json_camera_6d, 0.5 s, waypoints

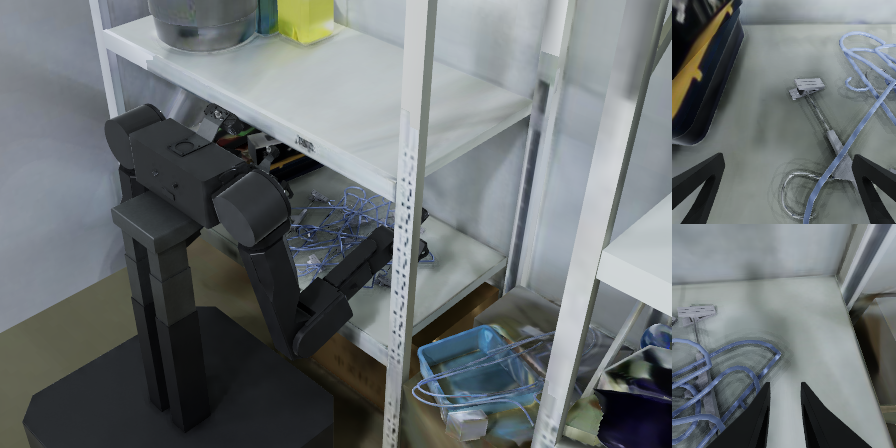R 220 68 2143, 58 15 80, 67 47 -57, 23. L -165 -103 2379, 55 18 81, 70 42 -57, 99. Camera 1410, 0 -81 -59
{"right": {"position": [0.220, 0.068, 2.143], "rotation": [0.462, -0.871, -0.168, 0.675, 0.468, -0.571], "gripper": 0.023}, "left": {"position": [-0.165, -0.103, 2.379], "rotation": [0.451, -0.886, -0.104, 0.703, 0.425, -0.570], "gripper": 0.099}}

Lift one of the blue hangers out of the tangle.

{"right": {"position": [0.255, 0.060, 2.187], "rotation": [0.667, -0.745, 0.003, 0.617, 0.549, -0.564], "gripper": 0.024}, "left": {"position": [-0.165, -0.103, 2.379], "rotation": [0.451, -0.886, -0.104, 0.703, 0.425, -0.570], "gripper": 0.099}}
